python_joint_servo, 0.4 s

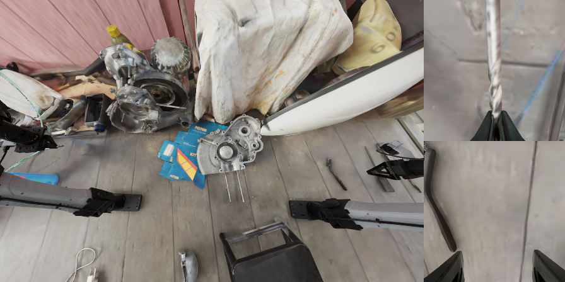R joints -58 106 81 -75 -4 -68, 166 -679 88, -4 20 -98, 16 -97 -20, 55. L joints 50 112 91 -62 -10 -52, 230 757 97, -6 19 -98, 97 23 -2, 6. Camera 92 3 612, 34 3 -94, 3 -100 -2
right.servo_j([-1.014, 1.853, 1.408, -1.312, -0.072, -1.190])
right.gripper.move(0.055)
left.servo_j([0.880, 1.953, 1.581, -1.086, -0.171, -0.909])
left.gripper.move(0.006)

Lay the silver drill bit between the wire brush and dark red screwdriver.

right.servo_j([-0.920, 1.683, 1.281, -1.364, -0.172, -1.108])
right.gripper.move(0.056)
left.servo_j([0.755, 1.677, 1.343, -1.072, -0.144, -0.842])
left.gripper.move(0.000)
